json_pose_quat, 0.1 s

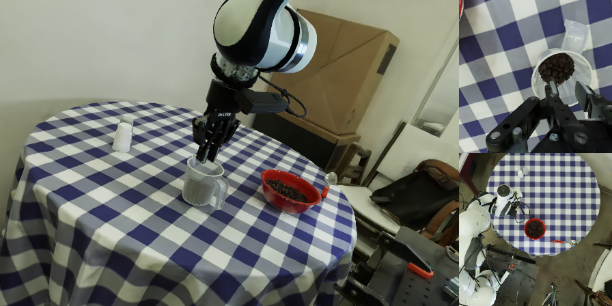R 569 11 107, 1 1 -100, 0 100 1, 25. Camera 201 504 375, 50 -78 -37, -74 -61 29
{"arm": {"position": [0.569, 0.011, 0.107], "rotation": [0.003, 0.001, 1.000, 0.006], "gripper": 0.025}}

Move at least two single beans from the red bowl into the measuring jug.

{"arm": {"position": [0.563, 0.009, 0.145], "rotation": [-0.003, 0.002, 1.000, -0.001], "gripper": 0.055}}
